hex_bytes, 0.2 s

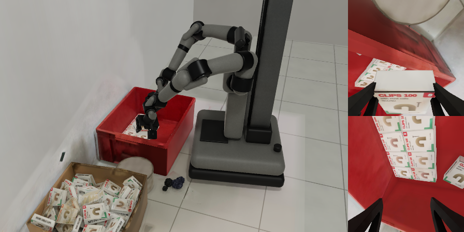R -139 1120 1703, -51 86 -5, 75 41 -51, 58. L -158 1076 1437, -37 90 22, -90 -29 -34, 57. Camera 1354, 0 56 83, 100 0 0

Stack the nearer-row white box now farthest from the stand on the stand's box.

92D7BD8CD7FB8AB99271C8EA8AE7D77F5847658838
